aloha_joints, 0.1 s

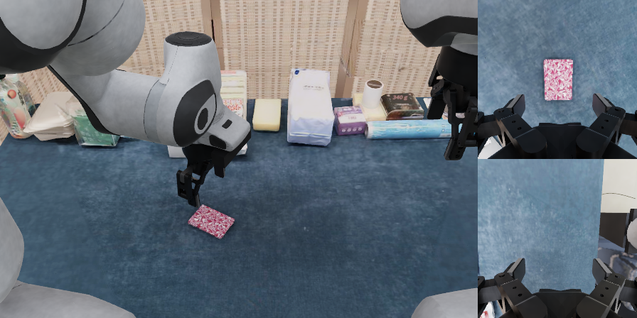R joints 0 -41 0 -153 -1 112 45, 331 -257 323, 0 -1 -100, -100 0 0, 85. L joints -10 1 -7 -149 0 151 56, 416 120 112, 0 0 -100, -88 48 0, 85. Camera -166 14 748, 72 5 -69, 3 -100 -4
[-0.169, 0.026, -0.131, -2.609, 0.004, 2.630, 0.978, 1.00, -0.007, -0.715, -0.006, -2.665, -0.015, 1.955, 0.783, 1.00]

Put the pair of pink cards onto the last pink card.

done
